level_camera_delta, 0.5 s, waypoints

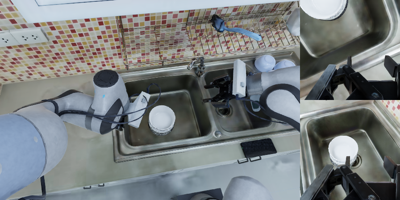R 239 663 358, -72 66 19, 21 -5 98, 63. L -111 747 270, 3 100 0, -30 1 -95, 63. Camera 863, 0 90 44, 100 0 0

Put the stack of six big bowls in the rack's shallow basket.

R451702470489484457501 L566618555495456470501
